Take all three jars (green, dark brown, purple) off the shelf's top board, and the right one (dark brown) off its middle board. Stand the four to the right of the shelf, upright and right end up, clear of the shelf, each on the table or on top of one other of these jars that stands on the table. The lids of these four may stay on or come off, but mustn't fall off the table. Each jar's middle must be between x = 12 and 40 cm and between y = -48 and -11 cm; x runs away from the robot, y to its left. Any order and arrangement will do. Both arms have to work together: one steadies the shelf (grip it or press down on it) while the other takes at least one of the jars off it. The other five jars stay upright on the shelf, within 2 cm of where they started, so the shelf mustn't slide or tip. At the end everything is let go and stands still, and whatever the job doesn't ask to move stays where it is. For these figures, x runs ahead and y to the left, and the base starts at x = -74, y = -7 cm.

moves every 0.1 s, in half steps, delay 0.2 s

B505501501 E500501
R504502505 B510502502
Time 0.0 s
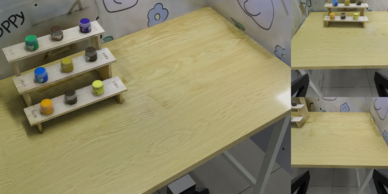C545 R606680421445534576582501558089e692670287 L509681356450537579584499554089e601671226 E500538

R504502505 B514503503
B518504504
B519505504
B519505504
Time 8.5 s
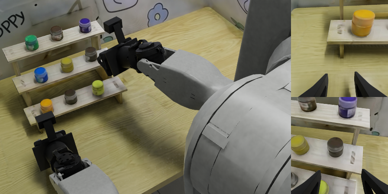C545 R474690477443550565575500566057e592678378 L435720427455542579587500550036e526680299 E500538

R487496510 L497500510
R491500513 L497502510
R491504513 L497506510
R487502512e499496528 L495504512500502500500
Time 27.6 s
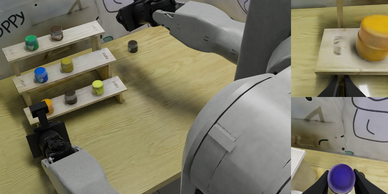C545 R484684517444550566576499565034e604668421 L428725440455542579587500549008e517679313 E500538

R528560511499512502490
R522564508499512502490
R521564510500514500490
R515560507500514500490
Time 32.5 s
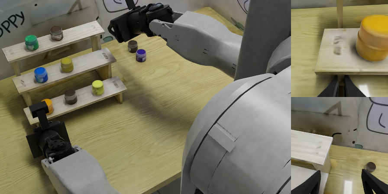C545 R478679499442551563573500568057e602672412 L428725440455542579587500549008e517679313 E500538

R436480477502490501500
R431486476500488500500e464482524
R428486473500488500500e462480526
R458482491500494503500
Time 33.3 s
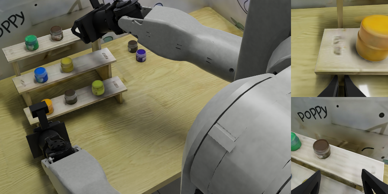C545 R456674489433551554563500577057e589668416 L428725440455542579587500549008e517679313 E500538

R468492488500496503500e486488517
R478490495e496488520
R489492504
R495496512
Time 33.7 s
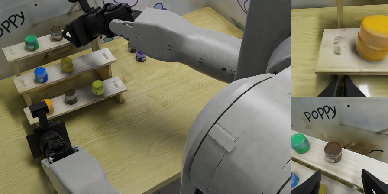C545 R449675485431551551560501580057e585667417 L428725440455542579587500549008e517679313 E500538

R490498505
R484496500
R483494499
R486492498
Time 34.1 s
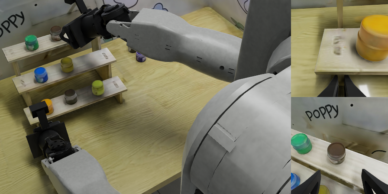C545 R448676486432552552561501580057e584666419 L428725440455542579587500549008e517679313 E500538

R492494501e498494512
R496494502e502494513
R497494503
R502496507
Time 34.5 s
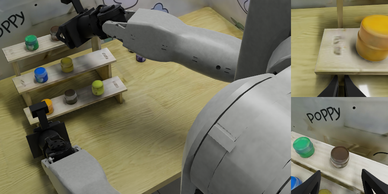C545 R445676485431551552560501580057e583665419 L428725440455542579587500549008e517679313 E500538

R502496507
R500496506
hold
hold
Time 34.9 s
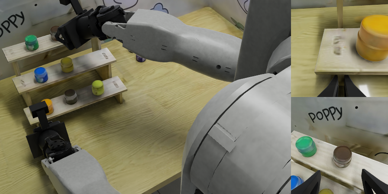C545 R445676485431551552560500580057e583665420 L428725440455542579587500549008e517679313 E500538

hold
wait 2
R485512511
R475520520
R472518524
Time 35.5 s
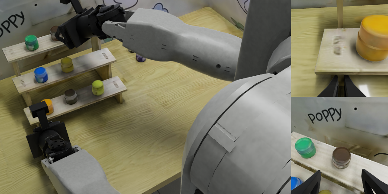C545 R445676486431551552561500579057e582664420 L428725440455542579587500549008e517679313 E500538

R473508514
R475506505
R479506503
R483508504
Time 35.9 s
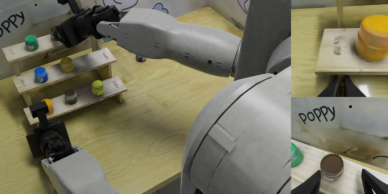C545 R442679492432551553562500579057e579662422 L428725440455542579587500549008e517679313 E500538

R486508504
R486506504
R485504503
R485504503
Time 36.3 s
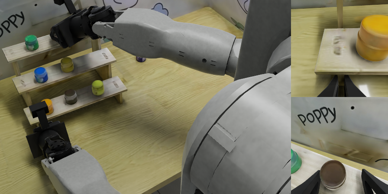C545 R439681494432551553562501579057e576660423 L428725440455542579587500549008e517679313 E500538

R488500498
R494498495
R495498493
R495500493
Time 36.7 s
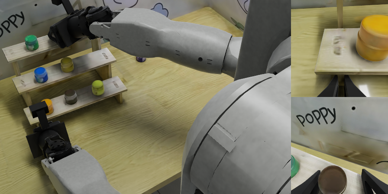C545 R437682495432551553562501579057e574659423 L428725440455542579587500549008e517679313 E500538

R495500493
R497500495
R497498495
hold
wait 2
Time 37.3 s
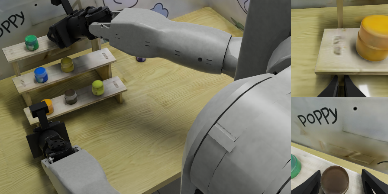C545 R437682494432551553561501579057e574659423 L428725440455542579587500549008e517679313 E500538

R500502500500500500460
R500502500500500500460
R500500500500500500460
R500500500500500500467
R500500500500500500467
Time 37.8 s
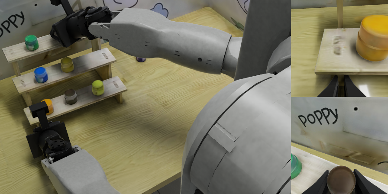C545 R437682494432551553561501579034e574659423 L428725440455542579587500549008e517679313 E500538

R500500500500500500467
R505474497
R512448495
R508456496
R504482501
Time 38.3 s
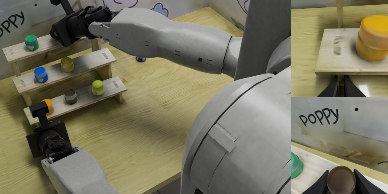C545 R437680493432551552561500579034e574660423 L428725440455542579587500549008e517679313 E500538

R506502508
R506504508
R503502505
hold
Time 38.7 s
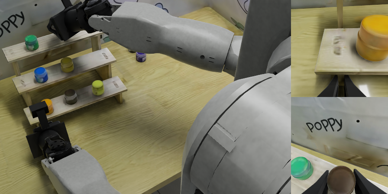C545 R437674492431550552560500580034e575660423 L428725440455542579587500549008e517679313 E500538

hold
hold
R520498507
R542496515
R566498524503504500490
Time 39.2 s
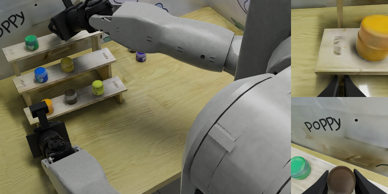C545 R437675492431550552560500580034e576660424 L428725440455542579587500549008e517679313 E500538

R578506529501510498490
R568508519498510499490
R562510513498510499490
R563506512500510500490
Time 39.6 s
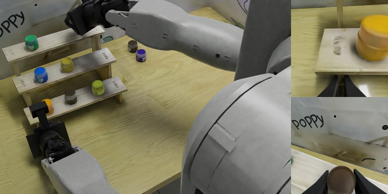C545 R450674498434550556564500577034e584662424 L428725440455542579587500549008e517679313 E500538

R563508512500508500490
R568516516500508500490
R574520521501512498490
R568518519501512498490
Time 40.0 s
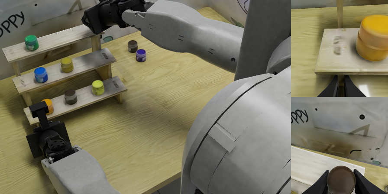C545 R462675501437550560569500572034e592666422 L428725440455542579587500549008e517679313 E500538

R563524512500510500490
R565528513499510502490e553510493
R563528512500510500490e551508493
R565536516501510498490
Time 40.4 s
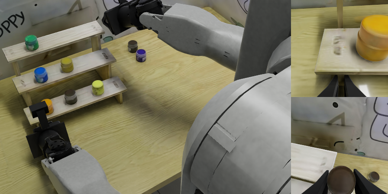C545 R475678505443550565575500566034e601668420 L428725440455542579587500549008e517679313 E500538

R562538516502510501490
R553542511500510500490
R549552507500510500490
R546556508500512500490
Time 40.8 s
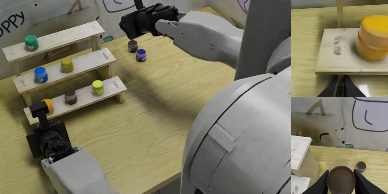C545 R487685508448551569580500560034e610670418 L428725440455542579587500549008e517679313 E500538

R543556508501510498490
R539566507501510498490
R533568504500510500490
R529566503498512499490
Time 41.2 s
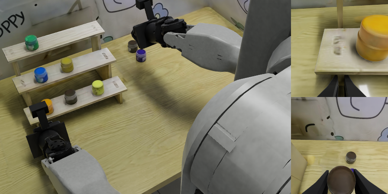C545 R496695510453550573584500554034e614672414 L428725440455542579587500549008e517679313 E500538

R521568503500508500490e494510474
R510570498
R510570495
R508542496
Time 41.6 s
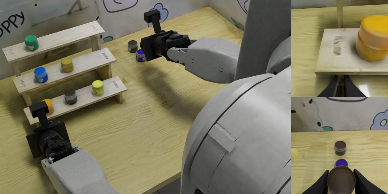C545 R502708512458550576587500548034e615673411 L428725440455542579587500549008e517679313 E500538

R504532498
R498530499
R498532499
R498530499
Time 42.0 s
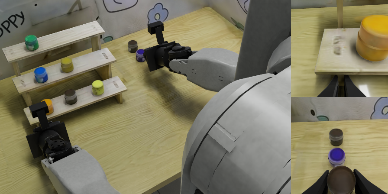C545 R504717513459550576588500548034e614674409 L428725440455542579587500549008e517679313 E500538

R496520499
R493508499
R493504499
R492504501
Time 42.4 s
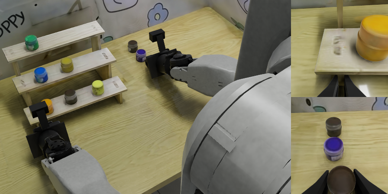C545 R505724512459551576588500548034e614674408 L428725440455542579587500549008e517679313 E500538

R492508501
R493510499
R493508499
R494506498
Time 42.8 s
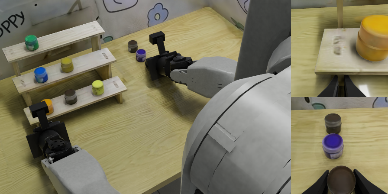C545 R505726513459551576588500547034e613674408 L428725440455542579587500549008e517679313 E500538

R495504496
R494502495
R494504495
R495504496
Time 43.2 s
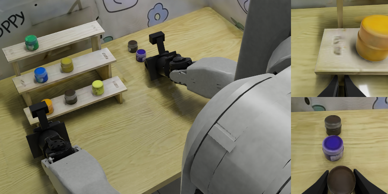C545 R505726513459549577588500547034e612674409 L428725440455542579587500549008e517679313 E500538

R495502496
R498502496
hold
hold
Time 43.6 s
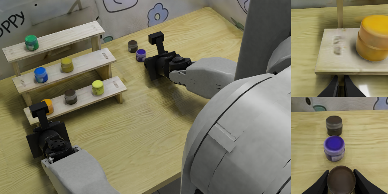C545 R504726513459549577588500548034e612674409 L428725440455542579587500549008e517679313 E500538

R498500499500500500525
R500500500500500500525
R500500500500500500522
R502496504500502500505
R503496505
hold
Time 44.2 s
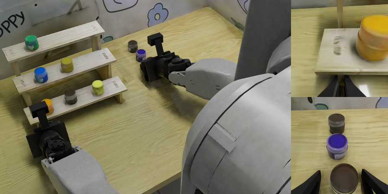C545 R504727512458550576588500548057e612674408 L428725440455542579587500549008e517679313 E500538

hold
R504474493
R506450484
R495420472
R492410469
R474406465500492500500
